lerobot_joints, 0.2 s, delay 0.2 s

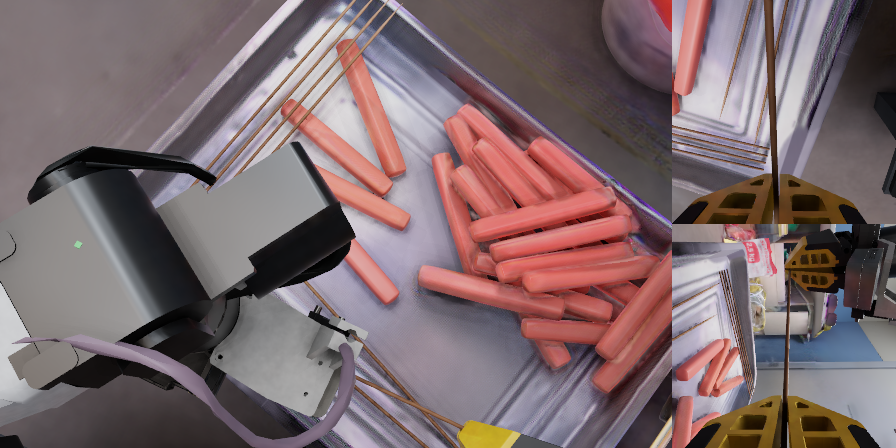R joints -3 56 9 42 -78 -93, 200 -75 382, 25 97 -1, 1 1 100, 1. L joints -32 78 80 -87 -4 58, 201 121 394, 12 2 -99, -99 -1 -12, 1. Camera 146 2 1001, 23 11 -97, 43 -90 0
{"right_j1.pos": -2.6, "right_j2.pos": 55.7, "right_j3.pos": 9.4, "right_j4.pos": 42.5, "right_j5.pos": -77.6, "right_j6.pos": -93.3, "right_grip.pos": 2, "left_j1.pos": -32.2, "left_j2.pos": 77.6, "left_j3.pos": 80.1, "left_j4.pos": -87.3, "left_j5.pos": -4.3, "left_j6.pos": 57.8, "left_grip.pos": 1}

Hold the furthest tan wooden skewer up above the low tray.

{"right_j1.pos": -2.6, "right_j2.pos": 55.7, "right_j3.pos": 9.4, "right_j4.pos": 42.5, "right_j5.pos": -77.6, "right_j6.pos": -93.3, "right_grip.pos": 0, "left_j1.pos": -32.1, "left_j2.pos": 77.6, "left_j3.pos": 80.1, "left_j4.pos": -87.2, "left_j5.pos": -4.2, "left_j6.pos": 57.9, "left_grip.pos": 26}
